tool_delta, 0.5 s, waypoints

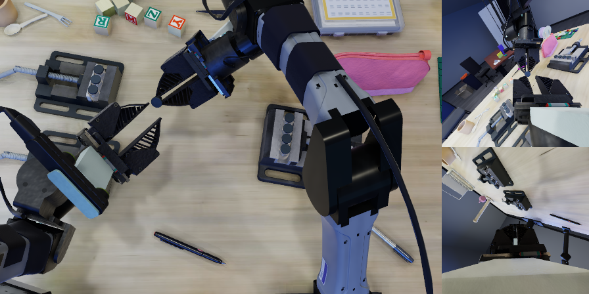R -46 694 335, -75 60 -27, 62 51 -60, 10. L -65 689 297, 69 1 72, 62 50 -61, 31. Camera 859, 7 94 34, 100 -7 0

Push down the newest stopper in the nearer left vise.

R500500500500500500490 L513495499503505504501
